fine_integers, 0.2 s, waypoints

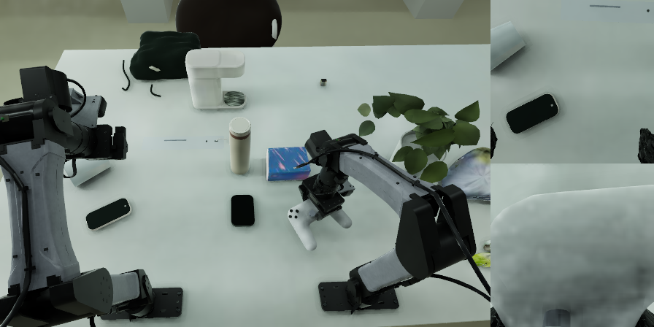R 217 -183 81, -12 10 -99, -89 -46 7, 62. L 273 327 307, 48 1 -88, 2 -100 0, 94. Camera -118 35 826, 55 -3 -83, -4 -100 2
21684,-18273,8052,-26590,16219,2426,6223,27292,32672,30742,-30353,-336,-7833,9384

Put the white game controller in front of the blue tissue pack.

25538,-15396,9254,-23394,19095,1963,2158,27277,32669,30744,-30356,-340,-7831,9400
